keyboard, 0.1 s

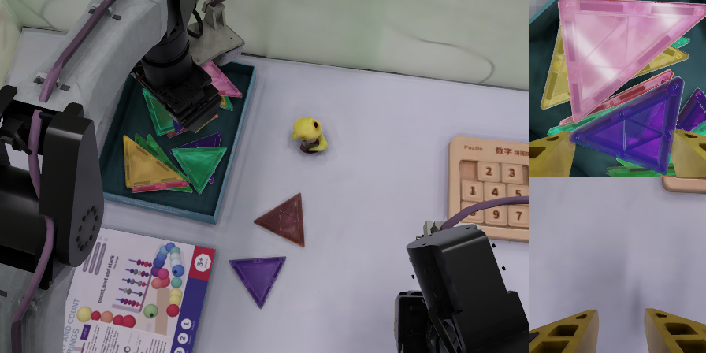R 172 690 109, 1 94 34, 100 0 -2, 30. L -114 773 399, 0 100 0, 69 0 -72, 61. Camera 817, 0 94 35, 100 0 0

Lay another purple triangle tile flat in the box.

L> x7
